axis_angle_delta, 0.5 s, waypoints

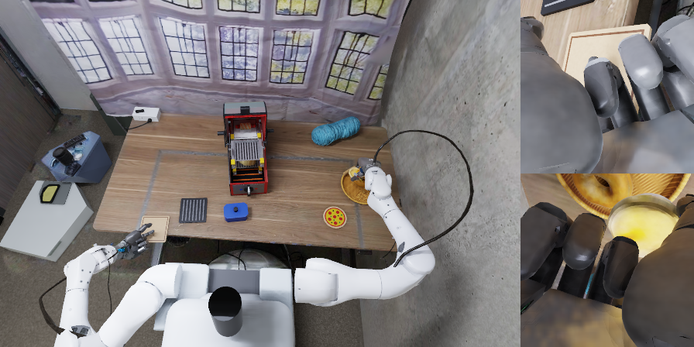R 575 -491 153, 0 0 -100, -88 48 0, 55, tips -50 -134 238, -51 -207 239, -15 -137 142, 7 -135 145, 23 -142 130. L 295 420 73, 67 -72 -15, -10 11 -99, 53, tips -42 133 233, -41 197 234, -12 139 145, 10 140 147, 28 145 133. Camera -161 -49 1350, 52 0 -86, 4 -100 2

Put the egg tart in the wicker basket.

right position: -2.0 -9.1 -4.7; rotation: 0.02 0.00 -1.00 6.6; gripper: 1.1; thumb: 0.0 0.0 0.0
left position: -4.4 0.9 -1.3; rotation: -0.32 0.10 -0.94 7.2; gripper: 5.6; thumb: 0.0 0.0 0.0; index: 0.0 0.0 0.0; middle: 0.0 0.0 0.0
